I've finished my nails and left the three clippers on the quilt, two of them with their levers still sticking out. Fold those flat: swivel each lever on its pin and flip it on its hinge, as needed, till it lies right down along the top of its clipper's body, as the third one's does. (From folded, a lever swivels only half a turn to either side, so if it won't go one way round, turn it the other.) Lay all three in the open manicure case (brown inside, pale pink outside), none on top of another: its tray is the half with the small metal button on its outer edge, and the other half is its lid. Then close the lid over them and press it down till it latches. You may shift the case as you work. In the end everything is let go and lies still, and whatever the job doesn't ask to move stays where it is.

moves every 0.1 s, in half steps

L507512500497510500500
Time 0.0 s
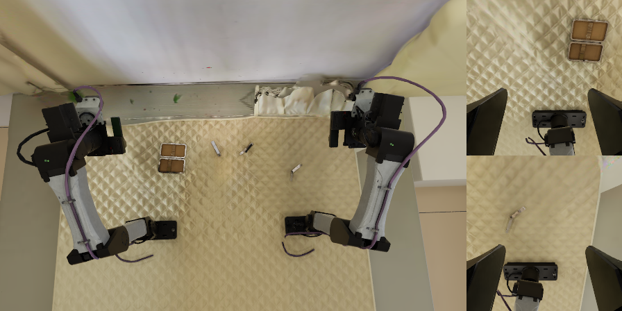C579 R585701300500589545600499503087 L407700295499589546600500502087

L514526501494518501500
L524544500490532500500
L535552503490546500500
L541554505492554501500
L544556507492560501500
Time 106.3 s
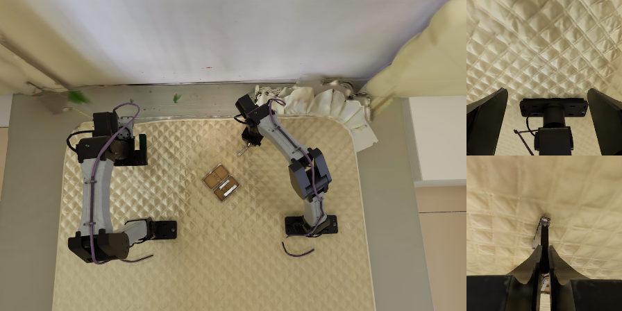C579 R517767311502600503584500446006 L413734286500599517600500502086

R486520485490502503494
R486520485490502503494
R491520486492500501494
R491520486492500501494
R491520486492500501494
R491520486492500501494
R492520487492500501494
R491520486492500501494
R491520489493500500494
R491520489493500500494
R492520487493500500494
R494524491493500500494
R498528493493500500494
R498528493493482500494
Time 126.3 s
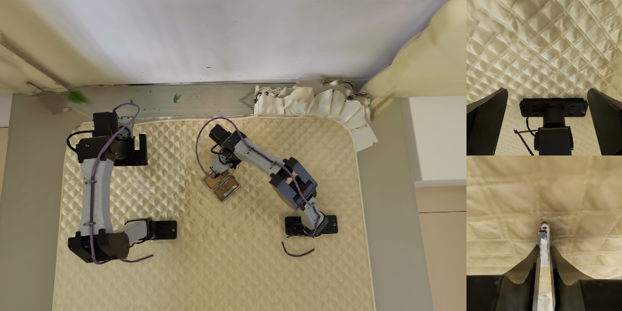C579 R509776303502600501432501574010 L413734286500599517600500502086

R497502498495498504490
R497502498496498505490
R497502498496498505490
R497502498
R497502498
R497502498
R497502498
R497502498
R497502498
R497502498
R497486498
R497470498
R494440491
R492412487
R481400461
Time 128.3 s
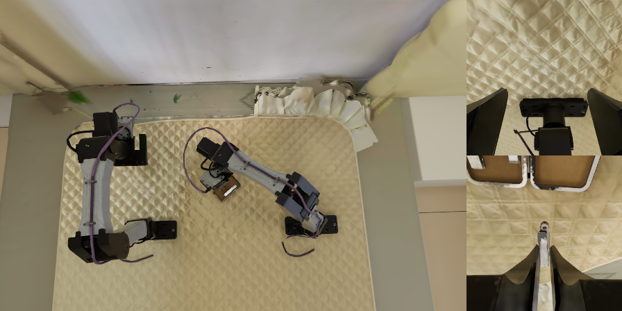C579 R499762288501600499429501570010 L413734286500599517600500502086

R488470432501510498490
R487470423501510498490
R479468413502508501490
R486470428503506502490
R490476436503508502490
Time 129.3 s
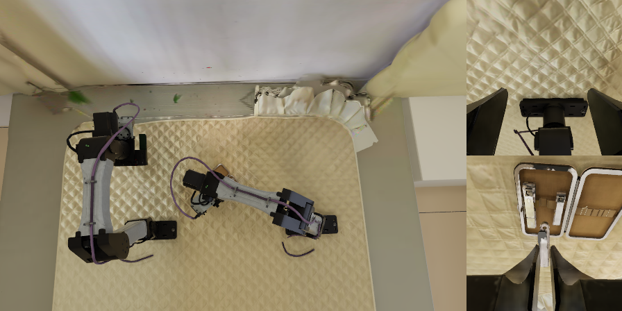C579 R493763267504600497431505572010 L413734286500599517600500502086

R494516491505506506490
R489508495504504508490
R491508496505504506490
R491510496505502506490
R492514494504502505490
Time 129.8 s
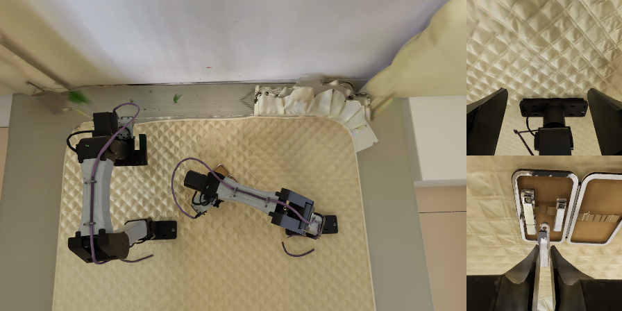C579 R493766267503600498432504573010 L413734286500599517600500502086

R495518494
R494516495504502505490
R494514495
R494508495
R492506494
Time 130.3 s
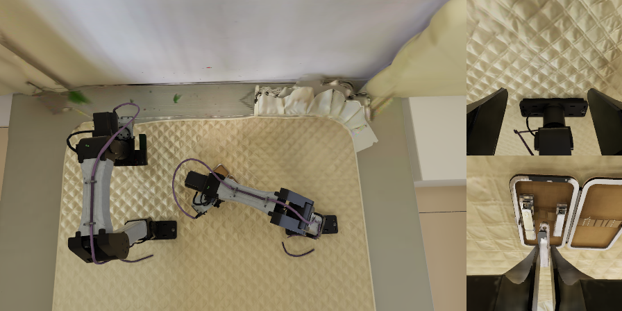C579 R493767267502600498432503573010 L413734286500599517600500502086

R495504494
R495504494
R498504493
R498504493
R498504493
R496504495
R495504494
R496502495
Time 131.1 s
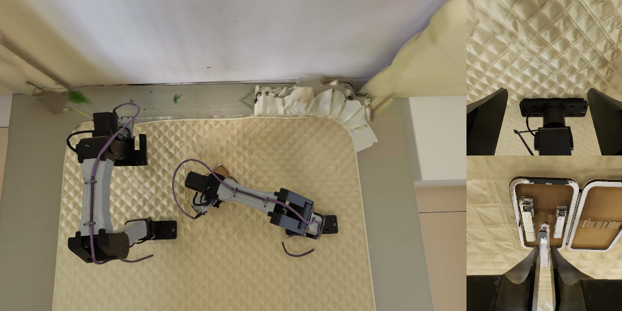C579 R493768266502600498432502573010 L413734286500599517600500502086

R495502496
R498502496
R498502496
R498502496
R498500496
R498500496
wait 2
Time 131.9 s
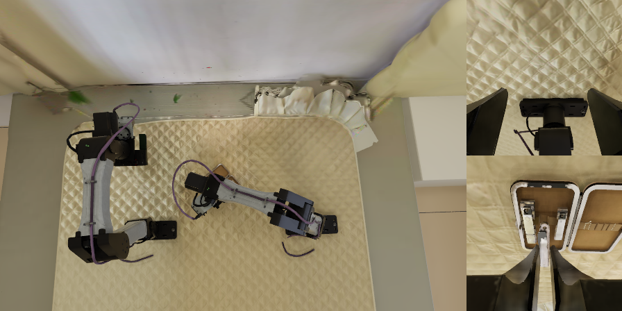C579 R492768266501600498432502574010 L413734286500599517600500502086

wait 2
R499496502
R498496503
R499496502
R499496502
R497500500
R498504499
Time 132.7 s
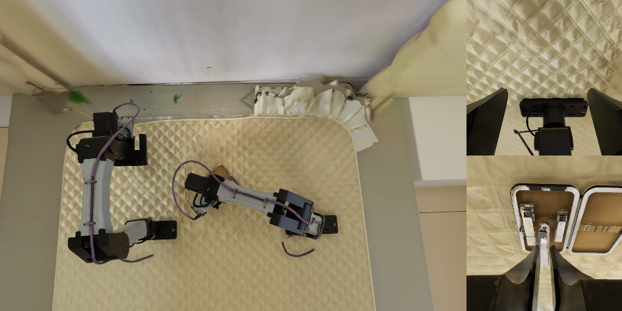C579 R492769265501600499433502574010 L413734286500599517600500502086

R498510496
R496514495500502500490
R495514496
R494516498
R497520498
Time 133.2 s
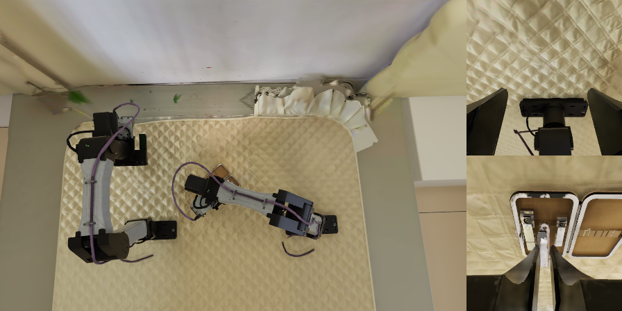C579 R491770265499600499433500574010 L413734286500599517600500502086

R500520497
R501518498
R501514498
R503514500
R503514500
R503514500
R503514500
R503514500
R503514500
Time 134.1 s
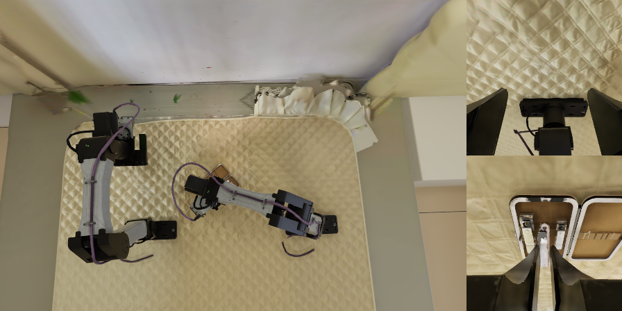C579 R491771265499600499433500574010 L413734286500599517600500502086

R503512500
R503510500
R500504500
hold
R500502500501502498514
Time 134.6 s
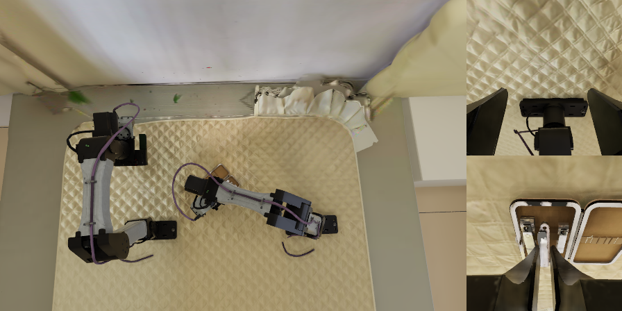C579 R491772264500600499433501575010 L413734286500599517600500502086

R500502500500502500505
hold
hold
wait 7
R502486501 L517506500499506494500
R502470501 L534514500497514488500
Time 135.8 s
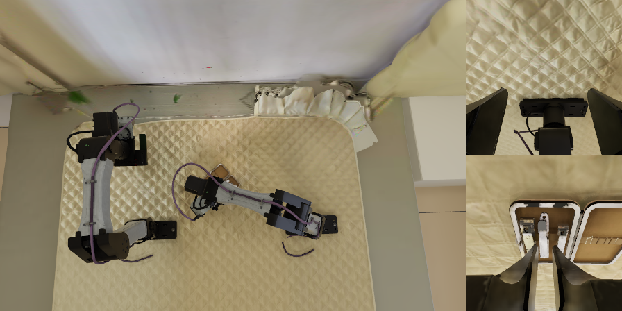C579 R491772264500600499434501575015 L413734286500599517600499502086

R508446503500504500500 L560526499493526480500
R514422505500508500500 L583540499490536473500
R512424504500508500500 L567536497492530477500
R525422506500518503500 L569538501492532474494
R543420512499530504500 L575536505493534472494
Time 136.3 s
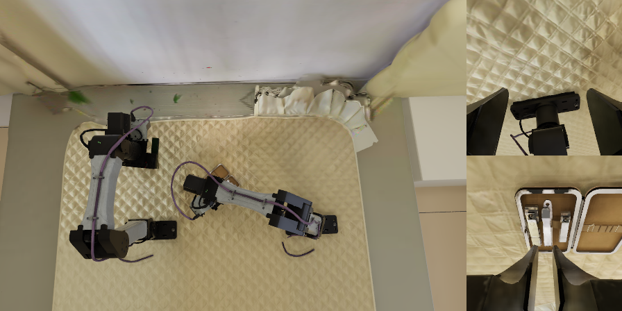C579 R493767264502600498437503578015 L424738285514599510598487487083

R539426514501528506500 L569532508493530475495
R551434515501536506500 L576538504490532473492
R563444512499540504500 L579538503490534470493
R560456506497534500500 L568534502492530474500
R564456507497538500507 L574536500489532475493
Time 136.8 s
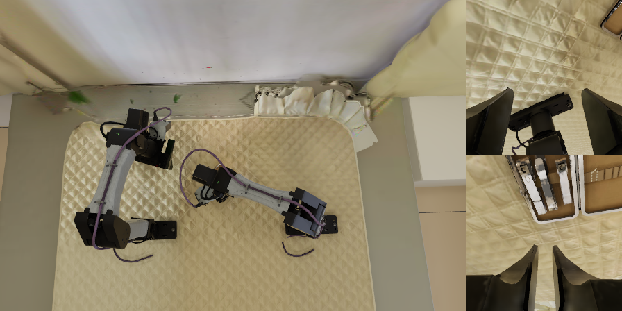C579 R500761269499600499456500590016 L437744286528596500592473471072

R562456506498542503507 L582536500488534472493
R558460502498536503505 L573532499489530475500
R559456504498540506505 L577532499486532472493
R561454505498542506505 L580530502487534471493
R553460502496536505500 L572524503489530475500
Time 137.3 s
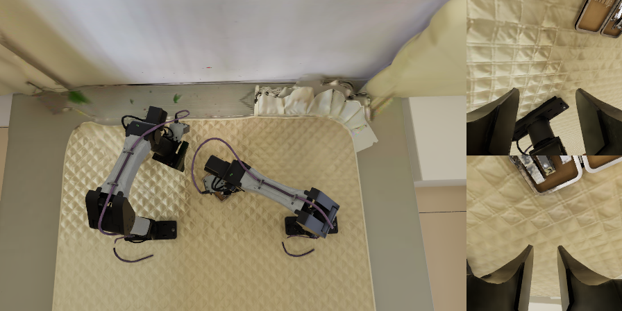C579 R510757272498600500479500598026 L449751285537591484581459458060

R555458503496538505505 L580524506487532473493
R559460501496542505505 L585522505487532471493
R555464496496536505500 L575520505487528473500
R560460499498538506506 L578524495482530474492
R560458499498542506505 L582524496478530472493
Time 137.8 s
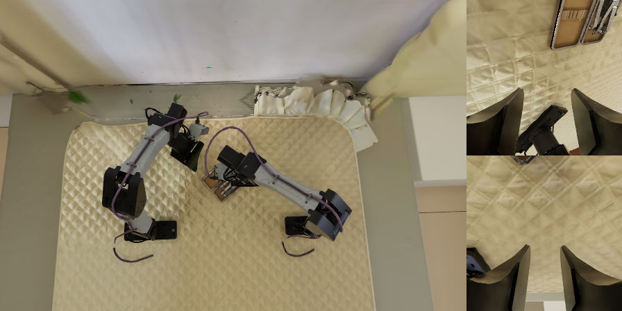C579 R519754275496600501503499600034 L462757286543585469568447449049

R554464497496534505500 L572518496480526476495
R558462498498540506505 L569522483475526480493
R564462497498544506505 L565522478473526480493
R574458500497552508508 L557532480473524483489
R576456504499554509505 L543542472475518487492
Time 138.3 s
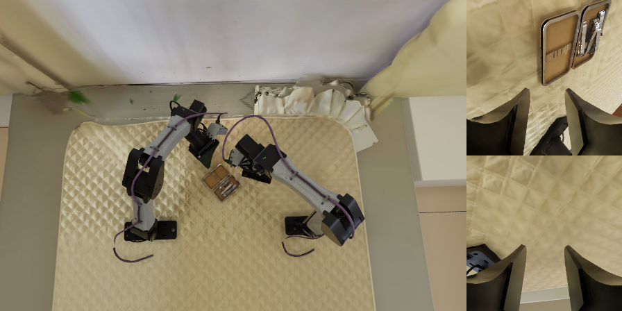C579 R530750280494600504532498595042 L474766288545578456553437443035

R576458501500554507508 L522544469477510491492
R576460498498554506506 L512542477483506493500
R574460497498554506508 L509542481488504493500
R573460499498554506505 L509544484490502493500
R571460497500552507508 L509532484490502493500
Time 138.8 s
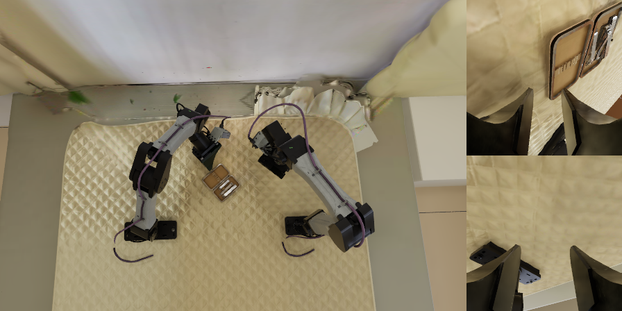C579 R545745284493600507564499577054 L476773287544575451551434445030

R571460497501552506505 L507522483490502493500
R570460499502552507508 L507514483490502493500
R567458500502554507505 L507510483489502495500
R568456502505554506508 L507510480489502495500
R565452506505552506505 L507510480489500495500
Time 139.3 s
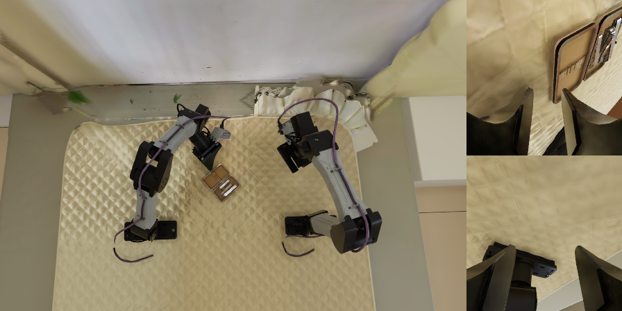C579 R560743287496600508587500549066 L476774287544575451550434444030

R563446509510552507508 L507508480489500495500
R556444511511548505505 L507508480489500495500
R539452504509536504500 L504508481490502497500
R533456502509530504506 L504508481490502497500
R530460500508526503505 L504508481490502497500
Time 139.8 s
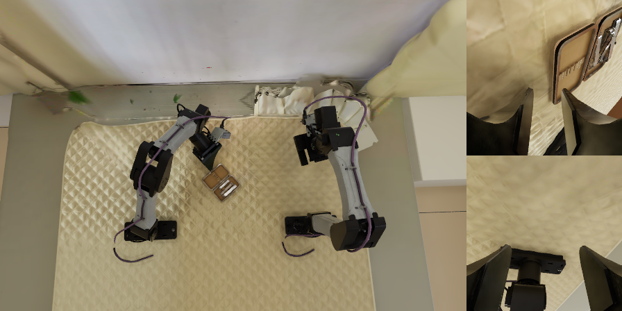C579 R571739290497599512597500523075 L476774287545575451550434444030

R530460502509526501500 L504508481490502497500
R526460502509524501500 L504508481490502497500
R517464500507516500500 L504508481490500497500
R516466499506514502510 L503508482491502499500
R516468499506514502510 L502508484493502500500
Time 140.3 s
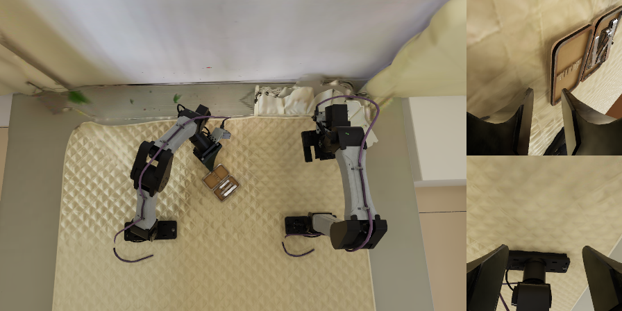C579 R575737291498599514599500511083 L476774286546574450549432445030

R519468501506514502506 L501508486493502500500
R519470501507516500500 L501508486493502500500
R516470502506514499500 L501508486493502500500
R510474500504508501500 L501508486493502500500
R506474499504506501500 L499508487493502500500
